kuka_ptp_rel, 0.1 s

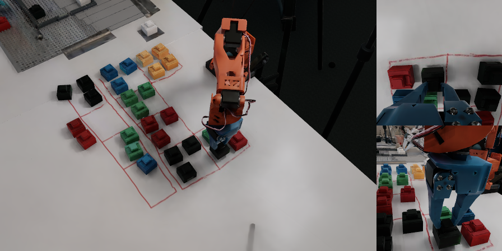R joints -48 25 -12 78 -51, 168 173 42, 2 -1 -100, 100 -8 2, 15. Camera 533 525 838, -36 -45 -82, -79 61 1

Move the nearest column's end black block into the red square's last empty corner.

PTP_REL {A1 -0.11, A2 -0.08, A3 1.37, A4 -1.25, A5 -0.02}
GRIP(0.0)
